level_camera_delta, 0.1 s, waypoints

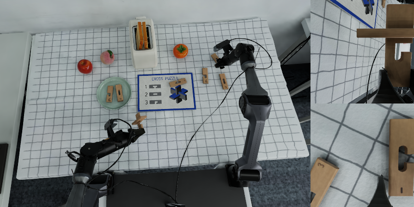R 350 951 539, -11 96 25, 88 -2 48, 45. L -73 806 137, 76 50 42, 50 -86 14, 28. Camera 974, -1 95 31, 100 1 0

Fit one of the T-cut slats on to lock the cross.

R500508503499500501501 L499499500500500500472
